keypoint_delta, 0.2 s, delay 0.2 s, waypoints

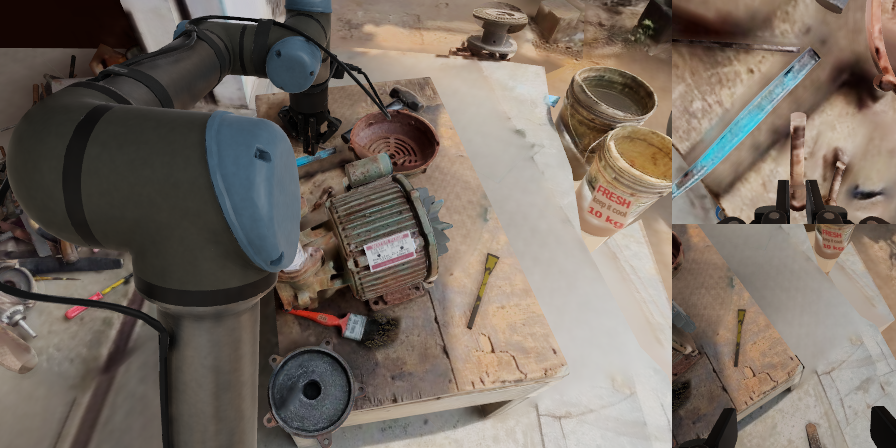R 340 342 108, 20 87 45, 91 0 -40, 87. L -54 677 651, -2 100 -9, 94 -1 -35, 13. Camera 781, 0 83 56, 100 0 0

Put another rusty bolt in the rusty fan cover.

L505494507488501508513501498
